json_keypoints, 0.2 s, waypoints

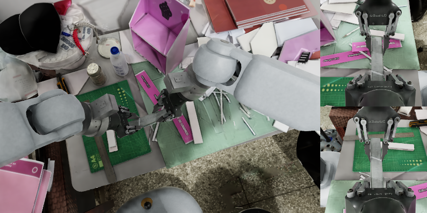R 419 -172 107, 0 50 -87, 100 0 0, 32. L 419 -117 108, 0 -51 -86, -100 0 0, 31. Camera 243 -123 766, 29 -11 -95, -34 -94 0
{"right": {"points": [418.9, -232.0, 211.5, 393.1, -172.2, 107.5, 444.8, -172.4, 107.4]}, "left": {"points": [418.6, -56.2, 211.0, 393.0, -117.2, 107.7, 444.3, -117.3, 107.7]}}

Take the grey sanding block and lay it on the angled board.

{"right": {"points": [419.2, -232.1, 212.6, 386.2, -172.2, 108.6, 452.5, -172.5, 108.5]}, "left": {"points": [419.5, -55.2, 210.1, 400.4, -116.1, 106.5, 439.9, -116.0, 106.7]}}
